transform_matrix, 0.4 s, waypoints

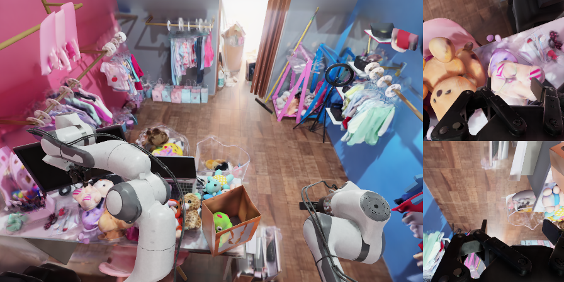R 348 -309 393, 46 -2 -89, 0 100 -2, 88. L 433 719 290, -35 4 -94, 32 94 -8, 66. Camera -89 80 1163, 70 4 -71, 8 -100 2
right matrix: -0.889 -0.001 0.458 0.348 -0.009 1.000 -0.015 -0.309 -0.458 -0.018 -0.889 0.393; gripper: 0.088
left matrix: -0.881 0.318 -0.351 0.433 0.327 0.944 0.036 0.719 0.343 -0.083 -0.936 0.290; gripper: 0.066

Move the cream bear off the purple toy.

left matrix: -0.883 0.326 -0.336 0.401 0.327 0.943 0.054 0.726 0.335 -0.062 -0.940 0.188; gripper: 0.067
